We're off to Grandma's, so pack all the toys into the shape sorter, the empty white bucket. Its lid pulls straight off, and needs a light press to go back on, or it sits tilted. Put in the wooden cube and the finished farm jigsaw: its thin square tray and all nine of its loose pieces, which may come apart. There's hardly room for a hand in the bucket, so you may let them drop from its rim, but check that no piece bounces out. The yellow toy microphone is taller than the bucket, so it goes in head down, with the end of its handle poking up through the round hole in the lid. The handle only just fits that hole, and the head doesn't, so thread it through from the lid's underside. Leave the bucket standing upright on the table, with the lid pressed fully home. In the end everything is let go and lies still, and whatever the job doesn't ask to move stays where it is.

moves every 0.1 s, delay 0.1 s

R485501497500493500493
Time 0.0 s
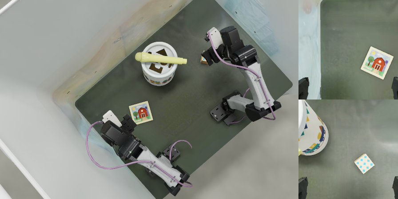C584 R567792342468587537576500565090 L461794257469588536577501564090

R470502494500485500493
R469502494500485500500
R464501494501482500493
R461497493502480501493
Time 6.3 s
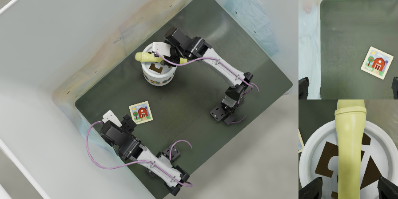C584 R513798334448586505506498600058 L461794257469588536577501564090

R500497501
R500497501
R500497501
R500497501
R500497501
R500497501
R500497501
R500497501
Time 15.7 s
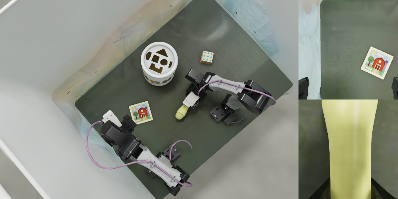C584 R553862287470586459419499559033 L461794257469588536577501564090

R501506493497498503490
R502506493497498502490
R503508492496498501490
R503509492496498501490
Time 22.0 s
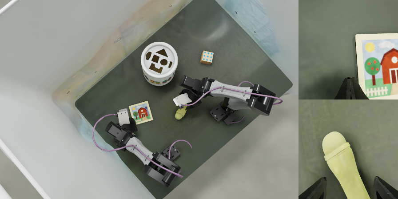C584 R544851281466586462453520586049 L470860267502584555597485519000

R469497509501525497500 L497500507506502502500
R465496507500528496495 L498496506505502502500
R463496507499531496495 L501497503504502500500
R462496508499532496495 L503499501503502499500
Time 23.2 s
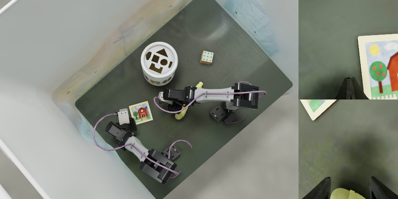C584 R524854278469592478528531591039 L469862268501581558598486517000

R464497506500532496500 L502499500
R465497506499532496500
R467498505499533495500
R469498504499532495495
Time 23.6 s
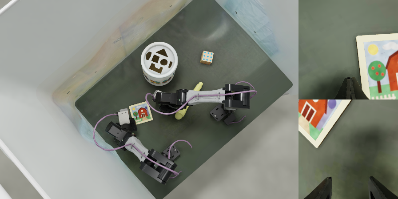C584 R516855277470594483554531579038 L470862268502581558598486516000

R470499504499532494495
R471499504500532494495
R471500504500532494500
R473500504500532494500
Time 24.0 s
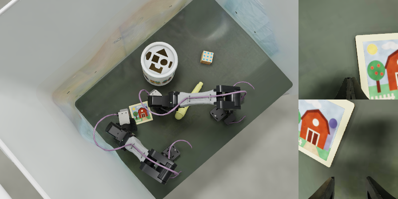C584 R508855276474596487575528560032 L470862268502581559598485516000

R475501504500530494500
R480500506501524495500
R486504506502518497500
R491507507503513498500
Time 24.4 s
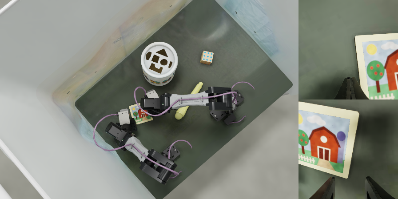C584 R502856275478597489589525539031 L470862268503581559598485516000

R492509507504510499500
R490509506504508500500
R488508506505507501500
R486507506505506502500
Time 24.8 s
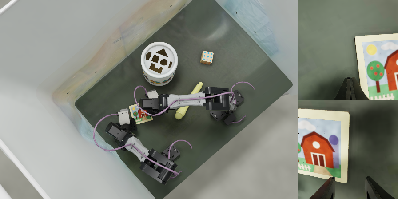C584 R503859275482598489592521532031 L470861268502581559598485516000

R486506506505505503500
R485503506505505504500
R485500507505504504500
R486499507505503504500
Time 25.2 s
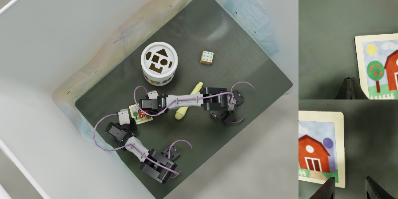C584 R503861275483598489594519529031 L470861268502581559598485516000

R487499507505503504500
R487499507505503504500
R487499507505503504500
R487499507505502504500
R487498507505502504500
R487498507505502504500
R487499507505502504500
R487499507505502504500
R487498507505503504500
R487498507505503504500
R487499507505502504500
R487499507505502504500
R487499507505502504500
R487499507505502504500
R487499507505502504500
R487499507505502504500
R487499507505503504500
R487498507505502504500
R488498506504502504500
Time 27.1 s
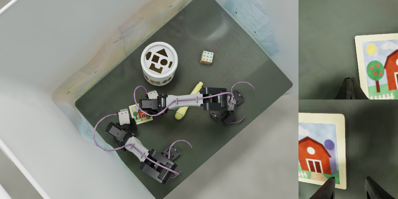C584 R502861276483598490594519529031 L470861268503581559598485516000

R489498505504502503500
R490499505504502503500
R490499504504502503500
R491499504504502503500
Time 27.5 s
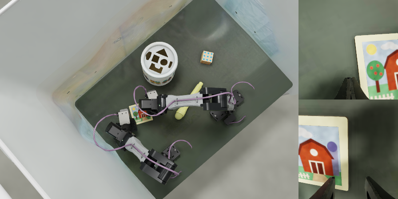C584 R501861276482598491594520529031 L470861268503581559598485516000

R492499504503502503500
R492499504503502503500
R492499504503501502500
R493499504503501502500
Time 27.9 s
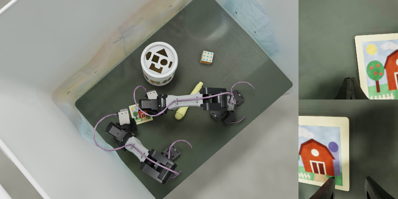C584 R501861276482598491594520529031 L470861268503581559598485516000

R493499504503501502500
R487508505503501502500 L498511500
R483515506503501502500 L496520500
R483515506503501502500 L496521500
R486513506503501503500 L497521501
R487508506503501504500 L496516503
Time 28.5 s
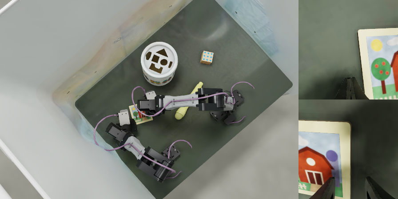C584 R500866276483598491594518529031 L470866267503581558597484517000

R488505506503501505500 L498512505
R491506506503501503500 L502510505
R491505505503501502500 L508510503
R491505504503501501500 L510510502
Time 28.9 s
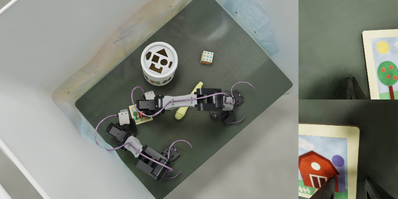C584 R498867276481598491594521529031 L469868268501580560598486516000

R490504504503501501500 L512510501498499498500
R488503504503501502500 L515510500496499497500
R489503504503501501500 L516510499496498497500
R489504503503501501500 L516511498495499497500
